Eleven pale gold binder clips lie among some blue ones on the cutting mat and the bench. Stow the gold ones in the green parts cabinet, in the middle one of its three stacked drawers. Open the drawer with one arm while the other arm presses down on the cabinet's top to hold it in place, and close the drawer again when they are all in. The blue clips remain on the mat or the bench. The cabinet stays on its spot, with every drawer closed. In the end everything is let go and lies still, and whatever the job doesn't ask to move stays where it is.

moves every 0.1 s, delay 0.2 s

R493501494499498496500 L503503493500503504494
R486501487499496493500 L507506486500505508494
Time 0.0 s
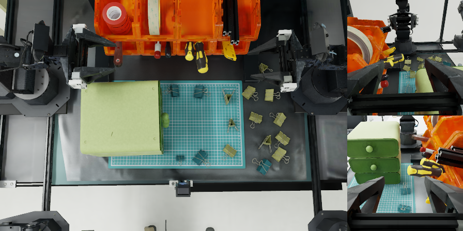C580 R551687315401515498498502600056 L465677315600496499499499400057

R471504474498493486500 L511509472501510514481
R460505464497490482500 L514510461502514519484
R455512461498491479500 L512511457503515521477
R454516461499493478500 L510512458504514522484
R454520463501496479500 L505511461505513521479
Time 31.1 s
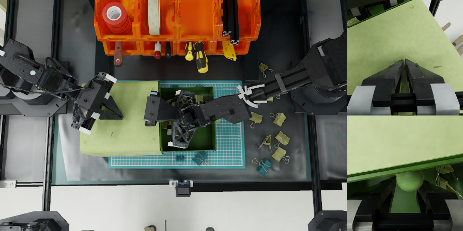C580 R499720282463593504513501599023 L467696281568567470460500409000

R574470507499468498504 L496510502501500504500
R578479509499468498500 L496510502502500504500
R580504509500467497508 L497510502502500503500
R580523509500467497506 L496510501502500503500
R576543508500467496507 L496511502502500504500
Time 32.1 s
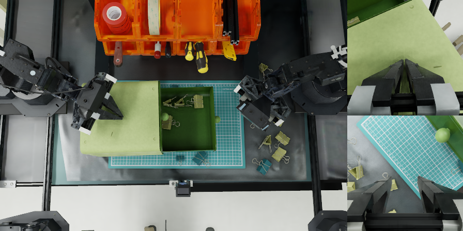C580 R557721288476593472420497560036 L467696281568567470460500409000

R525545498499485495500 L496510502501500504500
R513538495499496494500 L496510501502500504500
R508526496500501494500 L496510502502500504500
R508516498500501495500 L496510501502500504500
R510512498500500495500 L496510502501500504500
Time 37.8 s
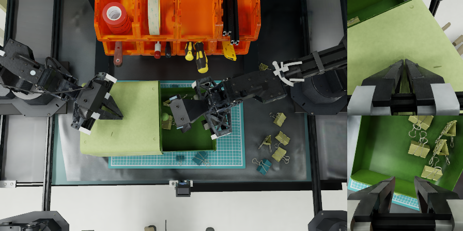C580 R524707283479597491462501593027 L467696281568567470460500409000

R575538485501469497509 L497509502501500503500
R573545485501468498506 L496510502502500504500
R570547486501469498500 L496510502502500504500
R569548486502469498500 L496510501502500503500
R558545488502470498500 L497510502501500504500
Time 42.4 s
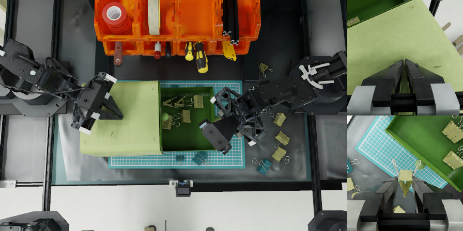C580 R535704279487599491438499579018 L467696281568567470460500409000

R460522524501524504490 L496510502502500504500
R477536517501520504490 L496510501501500504500
R489541511501517503490 L496510501502500504500
R496534505500510503490 L497510501502500503500
R498524503500504502490 L496510502502500504500
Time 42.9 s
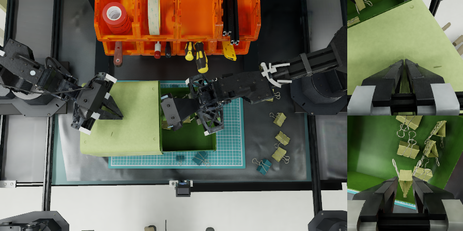C580 R517712288483599499470496595018 L467696281568567470460500409000

R499510502500501502514 L497509502501500503500
R498500502500501502511 L497510502501500504500
R498495502500501502507 L496510502502500504500
R498493501 L496510502502500503500
R499493501 L496510501502500504500
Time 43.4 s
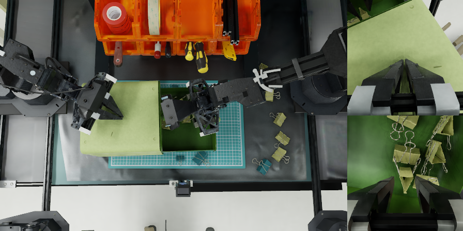C580 R517722289483599500474496597029 L467696281568567470460500409000

R498493502 L496510502501500504500
R501480501500502502500 L497510502501500503500
R504467500500503502500 L496510502502500504500
R517454505499505502500 L496509502502500503500
R530450509498507502500 L496510501501500503500
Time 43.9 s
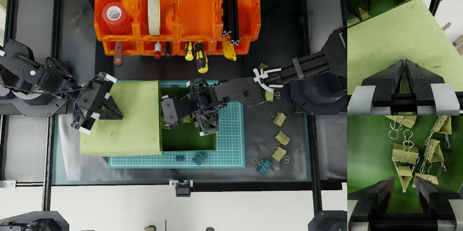C580 R517721290483599501476495597029 L467696281568567470460500409000

R549465515498507502500 L496510502501500504500
R564483520498508501500 L496510502501500504500
R570504522498508500500 L496510502502500504500
R570517521498508500500 L496510501502500504500
R568530520499508500506 L496510501502500504500
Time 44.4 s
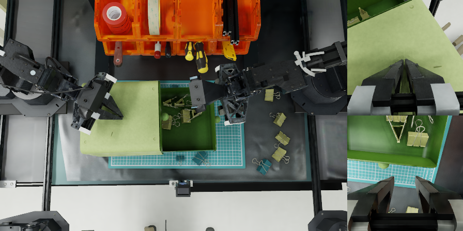C580 R536708295482598501487497599029 L467696281568567470459500409000

R566536518499508500506 L496510502502500504500
R563540516499508499505 L497510502501500503500
R563542515499508499500 L497510502501500504500
R561541514499507499500 L496510502502500504500
R560541514499506498500 L496510501502500503500
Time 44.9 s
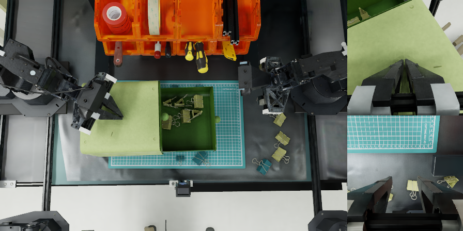C580 R566721304482598501502500600035 L467696281568567470459500409000

R548538511499505498500 L497509501502500503500
R536536509500505498500 L496511502502500504500
R519530504500503498500 L496510502501500504500
R506525501 L496510502501500504500
R501516499 L497510501501500504500
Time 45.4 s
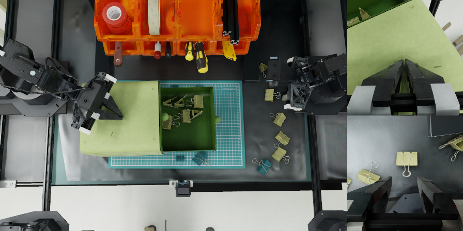C580 R587736309481598501514502599035 L467696281568567470460500409000

R501509500 L497510501502500503500
R503505500501498497500 L496510502502500503500
R503505500501498497500 L496509502502500503500
R503505500501498497500 L496510502501500504500
R503505500501499497500 L496510502501500504500
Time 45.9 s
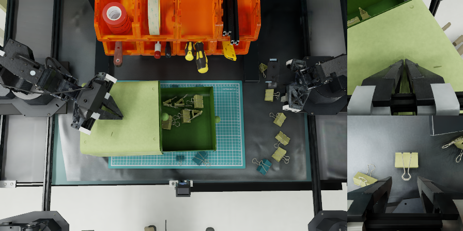C580 R587740309480598500515503599035 L467696281568567470460500409000

R503503500 L497510501501500504500
R502502500 L496510502502500504500
L497510502502500503500
L497510502502500503500
L496511502502500504500
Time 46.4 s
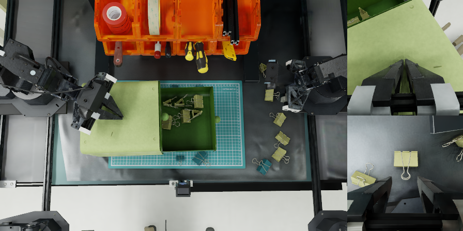C580 R587741309483598501514502599035 L467696281568567470460500409000

L496509502501500503500
L496510502502500504500
R499511501500501500496 L496510501501500504500
R498523502 L497510502501500504500
R498518502500502500472 L497510501502500504500
R498509502500502501474 L496510502502500503500
R499502502500503501487 L496510502501500504500
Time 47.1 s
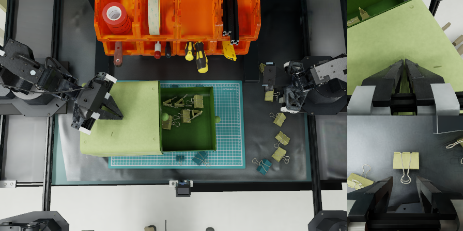C580 R587746309484599501513501599026 L467696281568567470459500409000

R500501502500503500492 L497510502501500504500
R501501502500502500492 L497510502502500503500
R501501502501502500492 L497510501502500503500
R499487500500502501490 L497510502502500503500
R497472497 L496511502502500504500
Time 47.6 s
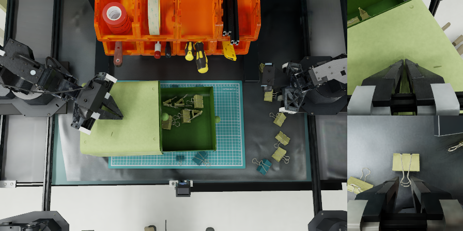C580 R587747309483598501515502599015 L467696281568567470459500409000

R475457486498500503490 L496510502501499504500
R453449475497499506490 L496510501501500504500
R439445469496498508490 L497510502502500503500
R436445466496498508490 L497510502502500503500
R435443466496499508490 L496510501502500503500
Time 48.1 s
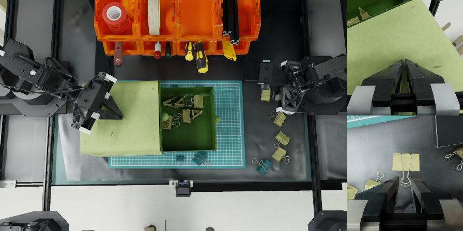C580 R578734305481598500516503599015 L467696281568567470460500409000

R436441466496499508490 L496511502502500504500
R435440466496499508490 L496510502501500504500
R435440466496499508490 L496510502501500504500
R431448465496499508490 L496510501502500504500
R428455463495498509490 L496510502502500504500
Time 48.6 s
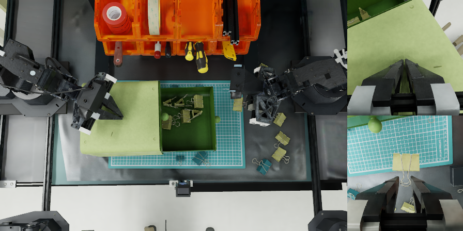C580 R551713293473596497515507599015 L467696281568567470460500409000

R426474462495498509490 L496510502502500504500
R426489461495498509490 L496510502501500504500
R430506462496497509490 L497510502501500504500
R433514463496497510490 L496510502502500504500
R444518468496497510490 L496510501502500503500
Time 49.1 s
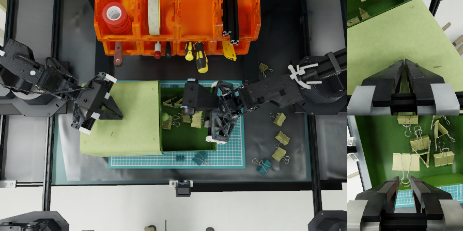C580 R519706280467594493514512598015 L467696281568567470460500409000

R454517474496498510490 L496510501502500503500
R469511481497498508490 L496510502502500504500
R479503486497499507490 L497510502502500504500
R488491490497499506514 L496510502501500504500
R492482492497499506509 L496510501501500504500
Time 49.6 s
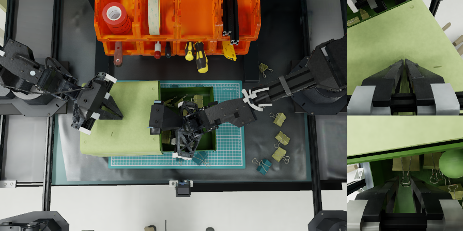C580 R500723271462592490511515598015 L467696281568567470460500408000

R494479493498499505506 L496510502502500504500
R495478493498499505500 L497510502502500503500
R496478494498499505500 L496510502502500504500
R496477493498499505500 L497510502502500503500
R506467497498502504500 L497510502502500503500
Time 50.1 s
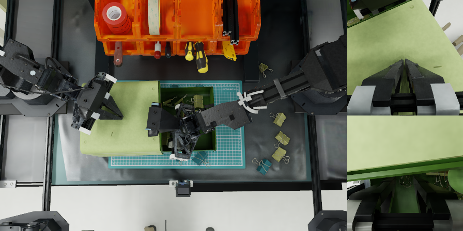C580 R498725270461592490511516598024 L467696281568567470460500408000

R516457503498504504500 L497510502501500504500
R537454515498509502500 L496510502501500504500
R556459524498513500500 L497510501501500504500
R569470531498515499500 L496509502502500503500
R574480535499515499500 L496510502502500504500
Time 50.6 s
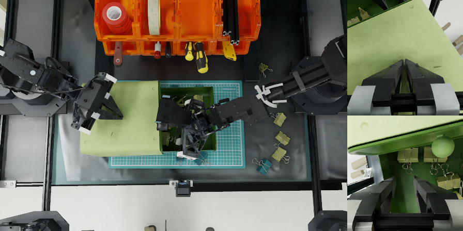C580 R506711272457590490518519597024 L467696281568567470460500409000

R576496539499516499507 L496510501501500504500
R577508540499516498507 L497510501501500504500
R574522543500515498509 L496509501502500503500
R570530544500515498506 L496510502502500503500
R565537548500515498509 L497510502502500504500
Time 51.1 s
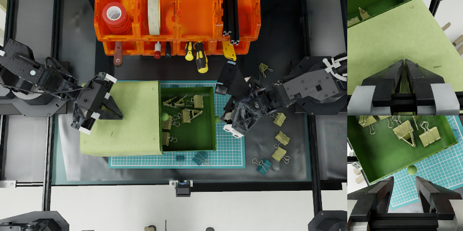C580 R538704287455589497542524588031 L467696281568567470460500409000

R561542550500515497506 L497510502501500504500
R556545556500516497500 L496510502501500504500
R553548559500518497500 L496510502502500504500
R549548561499518497500 L496510502502500504500
R546547561499517497500 L496510501502500504500
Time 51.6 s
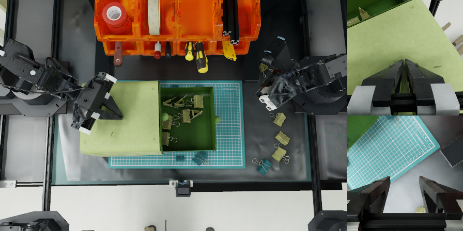C580 R565717307455589505560527575040 L467696281568567470460500409000

R536544555498518497500 L496510502502500504500
R528541546497518497500 L496510502502500504500
R513537527497512497500 L497510502502500504500
R503534512497507496500 L497510502501500504500
R500525501498501496500 L496510502501500504500
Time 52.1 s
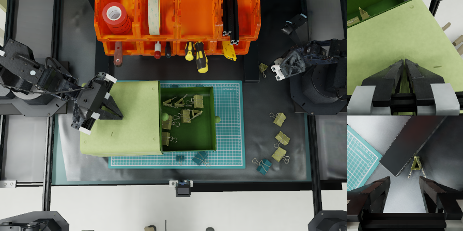C580 R580733331455588514576529559040 L467696281568567470460500409000

R504517499498500495500 L496510502502500504500
R506511498498500496500 L497510502502500503500
R506511498499499495500 L496510501502500504500
R506510498499500495500 L496510502502500504500
R507510498499500496500 L496510502501499504500
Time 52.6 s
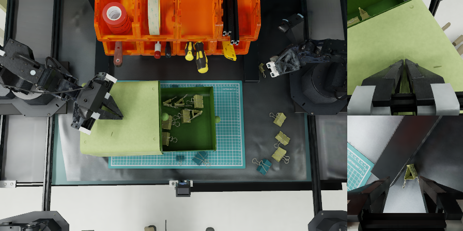C580 R578738333456588515578530556040 L467696281568567470459500409000

R505507498499500497500 L497510502502500504500
R503505499 L496510502502500504500
R502503499 L496510502502500504500
L496510501502500504500
L496510502502500504500
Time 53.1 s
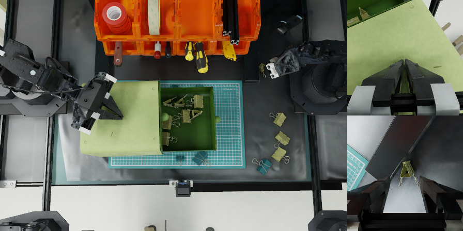C580 R580740333459590514579527556040 L467696281568567470460500408000

L496510502502500503500
L497509501502500503500
L497510502502500504500
L497510502501500504500
L496510502501500504500
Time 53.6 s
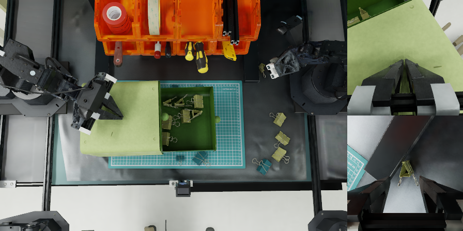C580 R580740333459590514579527556040 L467696281568567470460500408000

R496508500500489500500 L496510502502500504500
R493516500499478500500 L496510501502500504500
R493517504499487501496 L496510502502500504500
R494513505 L496510502502500504500
R495508501499502501467 L497510502502500504500
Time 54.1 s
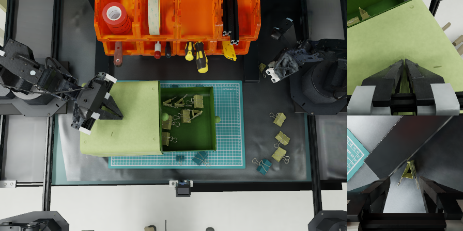C580 R579744332458590507566525570040 L467696281568567470460500409000

R498503500499501500469 L496510502502500504500
R500501499500500500483 L497510502502500504500
R500500499500500500488 L497510502502500504500
R500500499500500500488 L496510501502500504500
R500500500499500500488 L496510501501500504500
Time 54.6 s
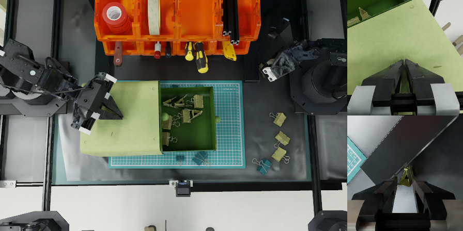C580 R577746333457590506567527569019 L467696281568567470460500409000

R503488496500497500490 L497510502501500504500
R505474493500495499490 L496510502502500504500
R500461476502489499490 L496510502502500504500
R494456460503482498490 L496510501501500504500
R485452446505475497490 L497510502502500503500
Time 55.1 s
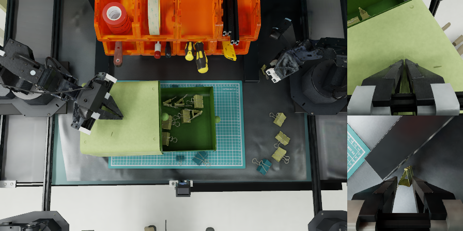C580 R579742330459591504565527571019 L467696281568567470460500409000

R479450444506474498490 L497510502502500503500
R470447446506475499490 L496510502502500503500
R464447449505476499490 L496510502502500504500
R454448454504478499490 L496510502501500504500
R448450457504479499490 L497510502501500504500
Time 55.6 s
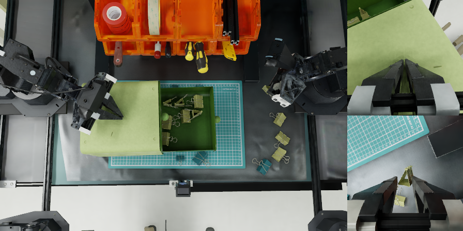C580 R572722306465593495537520591019 L467696281568567470459500409000

R440455462504478500490 L497510502501500504500
R434458464504478500490 L496510501502500504500
R428467470504479501490 L497510501502500503500
R424474473503478501490 L496510502502500503500
R423486478503479501490 L496510502502500504500
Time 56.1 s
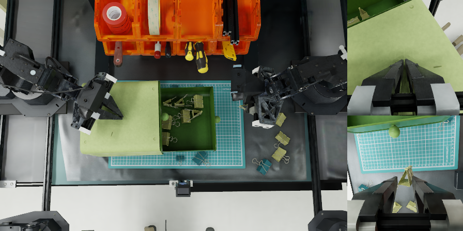C580 R548706289472596490504511599019 L467696281568567470459500409000

R422494482503480502490 L496510502502500504500
R426507484503480503490 L496510502502500504500
R430515484503480504490 L497510502501500504500
R449523489502483504490 L497510502501499504500
R465524493501486504490 L496510501502500504500
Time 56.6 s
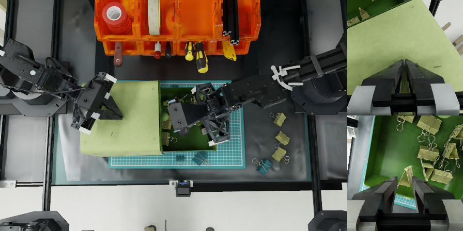C580 R516708278479597488468505595019 L467696281568567470459500409000

R479518498500492505490 L496510501502500503500
R487511502499498505490 L497510502502500503500
R492498504498501504514 L496510502502500504500
R495492505499501503510 L496510501501500504500
R496487505499501503506 L496510502501500504500
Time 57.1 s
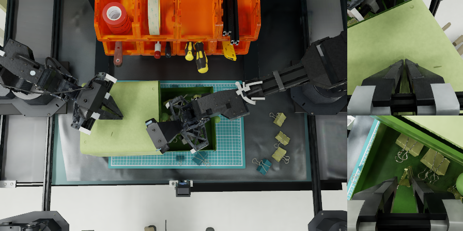C580 R506723275480597487453502588020 L467696281568567470460500408000

R494488507499501504500 L497509502502500503500
R494488507499501504500 L497511502502500504500
R494488507499501504500 L496510501502500503500
R500474505499505503500 L496510501502500504500
R507460502499509503500 L497510502502500503500
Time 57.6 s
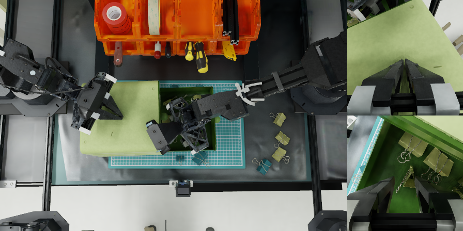C580 R506723274480597487453503588028 L467696281568567470460500408000

R530446495500517503500 L497510502501500503500
R549434487500522505500 L496510501501500504500
R568449478500522504500 L496511502502500504500
R578466478500522503500 L496510502502500503500
R579489482500523502505 L497509501501500503500
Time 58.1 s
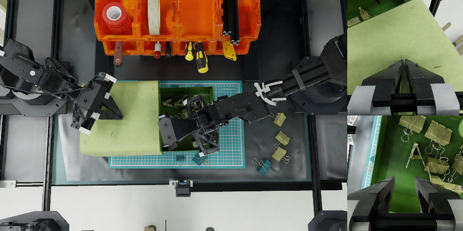C580 R518713272480598494476501597028 L467696281568567470460500408000

R578501486499524502505 L497509502501500503500
R576513487499524502505 L497510502501500504500
R573520487499523502500 L497509501501500503500
R571525488499523502500 L497510502502500503500
R570528488499523502500 L496510502502500504500
